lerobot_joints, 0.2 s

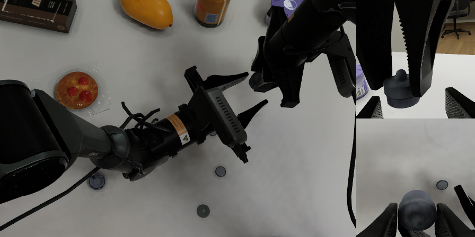R joints 10 102 -67 10 57 95, 322 -208 132, -1 17 -99, -100 -2 0, 29. L joints -59 141 -69 1 -65 5, 305 -193 112, 53 -85 -3, -85 -52 -7, 50. Camera 3 -6 708, 39 -10 -92, -1 -99 10
{"right_j1.pos": 10.0, "right_j2.pos": 101.6, "right_j3.pos": -67.2, "right_j4.pos": 10.4, "right_j5.pos": 57.4, "right_j6.pos": 95.1, "right_grip.pos": 29, "left_j1.pos": -59.1, "left_j2.pos": 140.8, "left_j3.pos": -69.4, "left_j4.pos": 0.9, "left_j5.pos": -65.4, "left_j6.pos": 5.3, "left_grip.pos": 50}

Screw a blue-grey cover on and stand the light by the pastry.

{"right_j1.pos": 17.6, "right_j2.pos": 103.6, "right_j3.pos": -78.7, "right_j4.pos": 3.5, "right_j5.pos": 64.3, "right_j6.pos": 81.9, "right_grip.pos": 17, "left_j1.pos": -56.0, "left_j2.pos": 131.9, "left_j3.pos": -52.5, "left_j4.pos": 2.3, "left_j5.pos": -66.1, "left_j6.pos": 4.4, "left_grip.pos": 50}
